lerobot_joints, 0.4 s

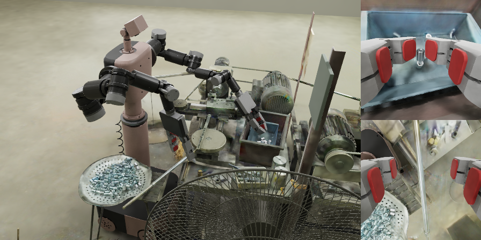R joints 23 74 132 79 -60 46 -17, 394 -213 189, 21 9 -97, 87 -47 14, 106. L joints 8 92 142 26 131 54 -16, 755 217 125, 67 -23 -71, -20 -97 12, 14. Camera 851 -1469 1318, -29 77 -56, 94 35 0
{"right_j1.pos": 23.3, "right_j2.pos": 74.4, "right_j3.pos": 132.2, "right_j4.pos": 79.1, "right_j5.pos": -60.4, "right_j6.pos": 46.3, "right_j7.pos": -16.7, "right_grip.pos": 100, "left_j1.pos": 7.6, "left_j2.pos": 92.2, "left_j3.pos": 142.0, "left_j4.pos": 26.2, "left_j5.pos": 131.3, "left_j6.pos": 53.9, "left_j7.pos": -16.2, "left_grip.pos": 13}

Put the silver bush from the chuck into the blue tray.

{"right_j1.pos": 23.3, "right_j2.pos": 74.4, "right_j3.pos": 132.2, "right_j4.pos": 79.1, "right_j5.pos": -60.4, "right_j6.pos": 46.3, "right_j7.pos": -16.7, "right_grip.pos": 100, "left_j1.pos": 6.4, "left_j2.pos": 95.5, "left_j3.pos": 146.2, "left_j4.pos": 16.1, "left_j5.pos": 127.7, "left_j6.pos": 46.2, "left_j7.pos": -12.2, "left_grip.pos": 13}
